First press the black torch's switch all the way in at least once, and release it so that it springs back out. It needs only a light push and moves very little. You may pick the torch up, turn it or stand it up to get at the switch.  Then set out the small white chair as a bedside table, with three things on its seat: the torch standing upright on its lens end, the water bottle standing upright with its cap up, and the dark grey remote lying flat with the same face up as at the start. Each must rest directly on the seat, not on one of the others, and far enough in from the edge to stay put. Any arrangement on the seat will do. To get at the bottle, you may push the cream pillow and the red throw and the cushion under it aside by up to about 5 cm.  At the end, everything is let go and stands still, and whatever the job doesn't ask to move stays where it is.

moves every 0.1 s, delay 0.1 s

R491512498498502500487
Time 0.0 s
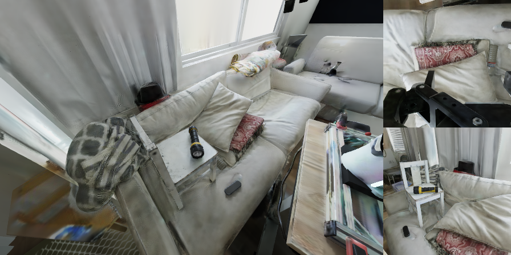C544 R573511373523597503425519437088e641442287

R481523496496504500487
R472534494495506501489
R474530496496505501500
R472531496496506501500
R471532494495507501500
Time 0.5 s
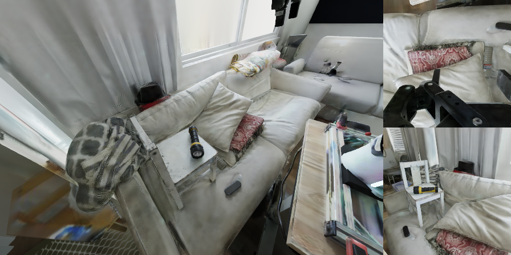C544 R567520371523597497423516439074e637441291

R467535493494508502500
R474527494496506501500
R473529495496506501500
R471531494495507501500
R466534493494508502500
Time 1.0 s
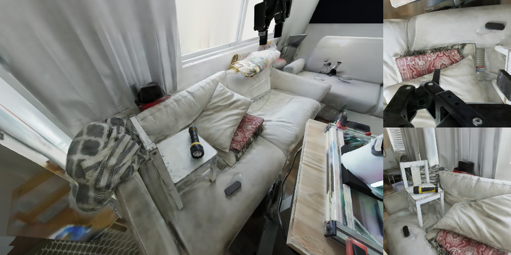C544 R558531369521597490419512443074e631441297

R472527495495506501500
R471529495495506501500
R469529495495507502500
R465532494494508502500
R471525496496506501500
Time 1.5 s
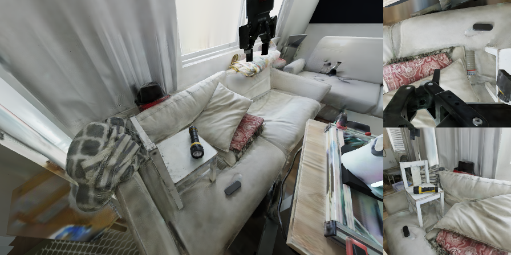C544 R550543366518597482415506448074e624442303

R470527497495506501500
R467529496495507502500
R463533495494508502500
R470526497495507501500
R469528496495507501500
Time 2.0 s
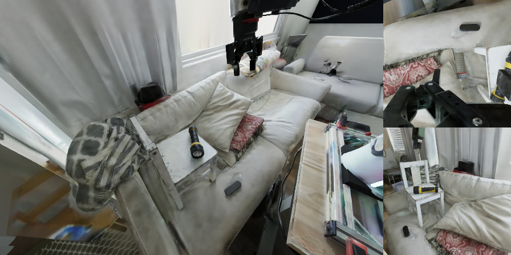C544 R541554363515596475412502453074e617444309

R467529496494507502500
R463533494494508503500
R470526496495506502500
R470528496495506502500
R468530496494507502500
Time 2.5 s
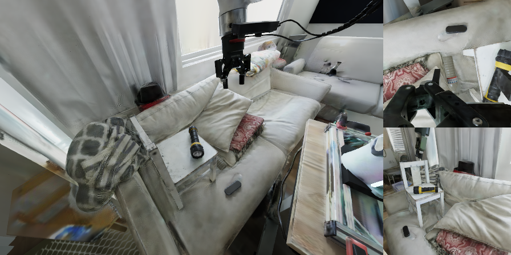C544 R533565360511594467409496459074e609448316

R464534494494508502500
R470527496495506502500
R469529496495506502500
R467530496494507502500
R463534494493508503500
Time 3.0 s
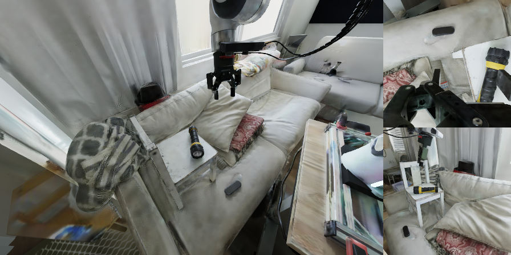C544 R524576358506592460407491465074e602453322

R470527496495506502500
R469530496495506502500
R467531496494507503500
R463535494493508504500
R470528496495506503500
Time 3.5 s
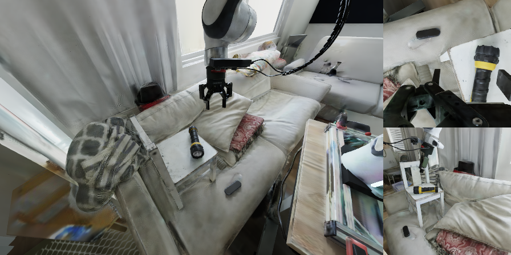C544 R515587355500589454405486473074e595459328

R470530497495506503500
R468532496494506504500
R466533495494506505500
R471528497494505504500
R473526498495504504500
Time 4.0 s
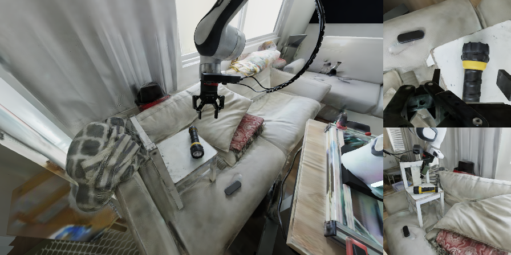C544 R507599351494585448404481481074e589467333

R475522500495503504500
R477519500496503505500
R479516501496503505500
R482514501497502505500
R484511502497502504500
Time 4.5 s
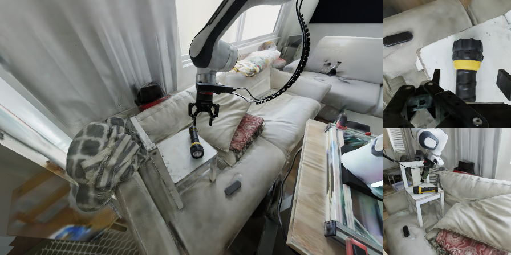C544 R502606350490583445403478485074e585473337

R485509502498501504500
R486508502498501504500
R486508501498501504500
R486509501498502504500
R488507502498501503500
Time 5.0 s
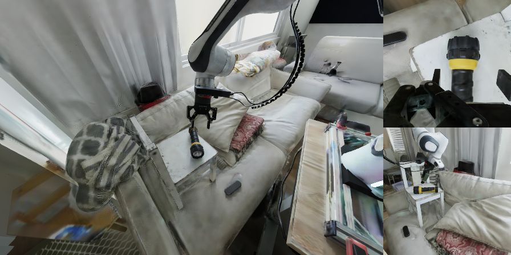C544 R499609349488582444404477487074e583476338

R490504502498501503500
R492502503
R493500503
R493500503
R493500503
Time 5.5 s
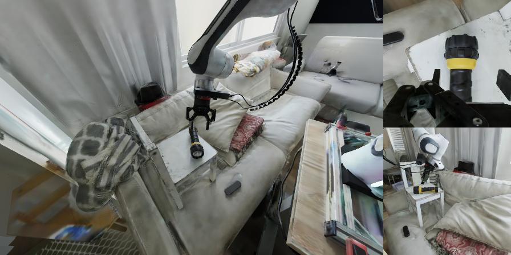C544 R498610349486581443404476488074e583478339

R494500502
R497501501
hold
hold
hold
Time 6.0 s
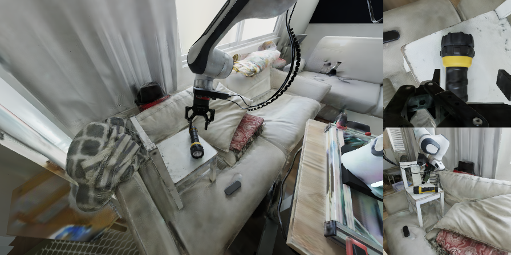C544 R496611350485580443404474489074e582480341

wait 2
R499510504498500499500
R497522508497500499500
R495533509496500499500
R494540508495499499500
R494541505495499499500
R493536503496499499500
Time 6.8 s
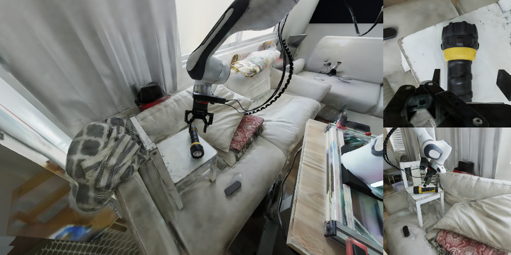C544 R495620352484578440404473490074e580487344

R493530502497499499500
R494518502
R495513501
R495510500
R496509499
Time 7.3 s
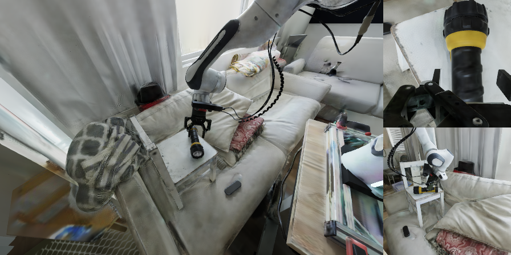C544 R493629353484577438404473492074e577496346

R498510498
R498511498
R499511498
R498511498
R499508498
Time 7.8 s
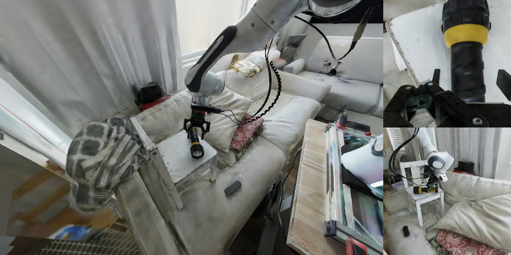C544 R492632352483576438404473492074e576499347

R499506498
R500503499501498498500
R501502499501498498500
R501501499501498498500
R502501499501498498500
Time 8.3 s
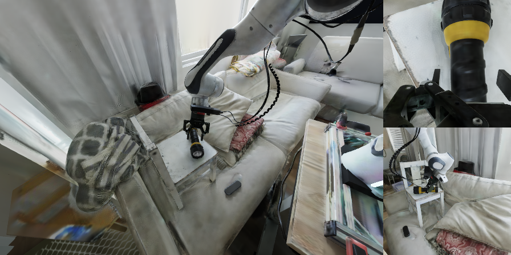C544 R491633352483576437404472492074e576500347

R502501499501498498500
R503502500
R503502501
R502501501
R502501501
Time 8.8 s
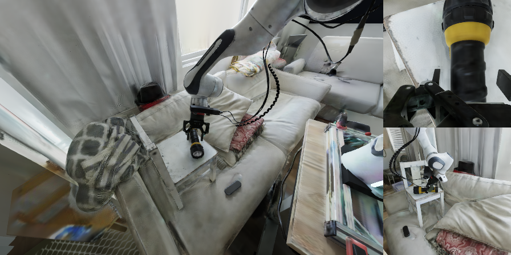C544 R492634352485577438404473490074e575501347

R501500501
hold
hold
hold
hold
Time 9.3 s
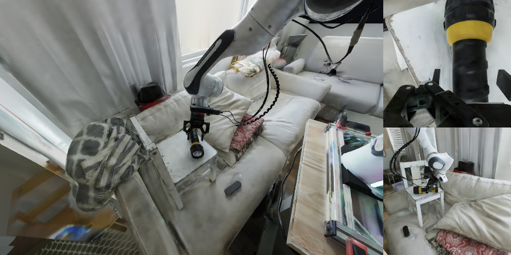C544 R492634352486577438404474490074e575501346

R499499499500500500460
R499499499500500500460
R500499499500500500460
R500500500500500500460
R500500500500500500460
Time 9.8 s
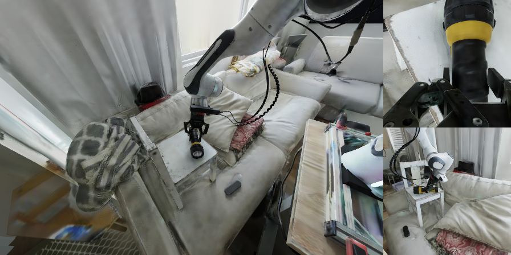C544 R492634352486577438404474490044e575501346

R500500500500500500460
R500500500500500500460
R500500500500500500460
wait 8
R499485499506495502490
R497471498512490503490
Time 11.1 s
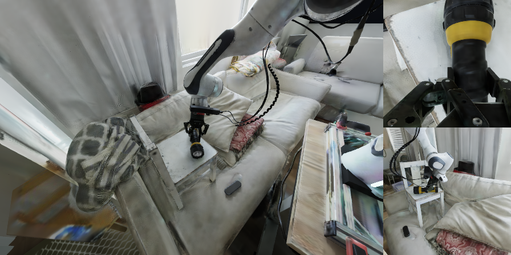C544 R492634352486577438404474490043e575499345

R494463496516485507490
R492457493519483510490
R492459491518482514490
R495463490518481516490
R497469490516481517490
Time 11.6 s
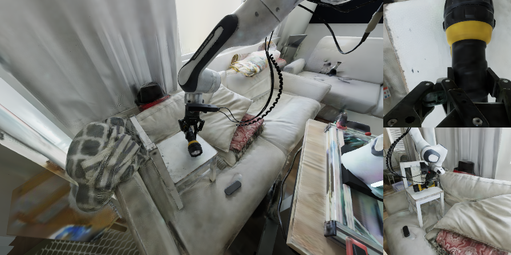C544 R485625351488587452411469467043e574491340

R498473490515481518490
R497475490515481519490
R495475490515481519490
R494475490515481519490
R494474490514481520490
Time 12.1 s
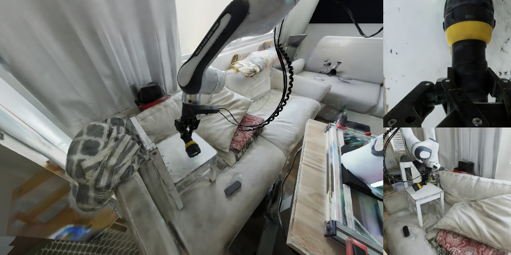C544 R480620347478590464429459443043e576484337

R494473491514481520490
R494473492514481520490
R494474493514481520490
R494474494514481520490
R494475494515482520490
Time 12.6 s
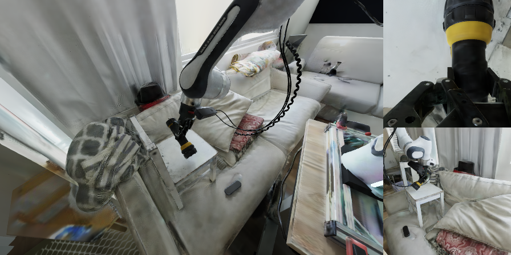C544 R473615342464588470454455423043e579481338

R494476494515482520490
R494477494515483520490
R494479494516483521490
R493481495516484521490
R493483496516484522490
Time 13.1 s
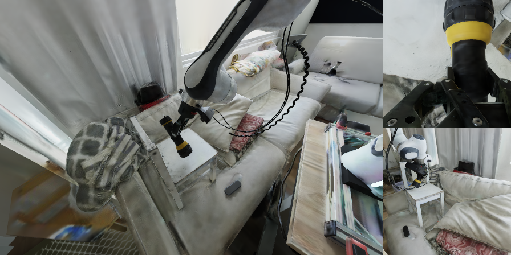C544 R469608339449582475481461410043e584482344

R494484496516484522490
R494484497516485523490
R494484497515485523490
R494484496515486523490
R493485496513486523490
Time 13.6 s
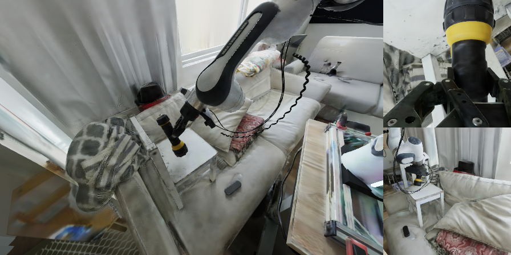C544 R466605336435572476507474404043e591492356

R493485495512487523490
R493488495510488522490
R493489496509489521490
R493496497508491519490
R493501497507492518490
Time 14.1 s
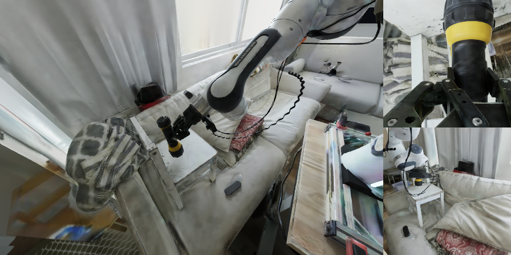C544 R465606334426560470527486405043e598507366

R492505499506495514490
R492505500504498511490
R492501502504500508490
R492497503504501507490
R493495503504501506490
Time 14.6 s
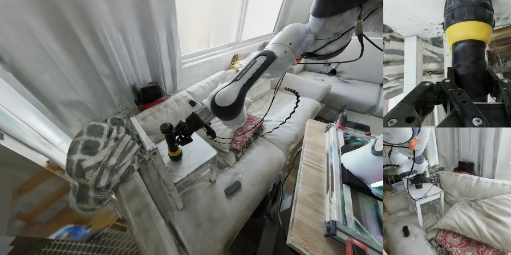C544 R464612332423554467532489406043e602520369

R494495503504500505490
R495493503504500505490
R496495503505500504490
R496498503505500504490
R497500503504500504490
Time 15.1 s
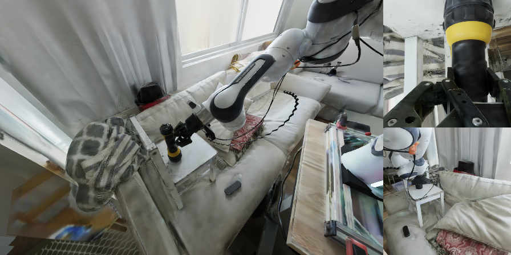C544 R464613332422554468532489406043e602523369

R497500503504500504490
R497500503504500504490
R498500503504500504490
R498500503504501503490
R498500503504501503490
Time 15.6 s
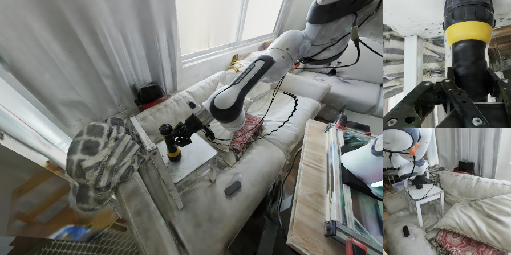C544 R463613332422553467532490406043e602524369

R499500503504500503490
R499500503504500503490
R499500503504500503490
R499500503504501503490
R499499503503501502490
R500499502
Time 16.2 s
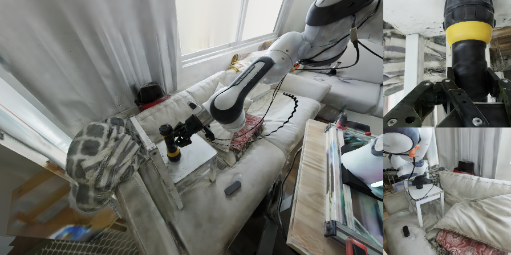C544 R463613333420552469532493405043e602525369

hold
hold
hold
hold
R501499499498499498540
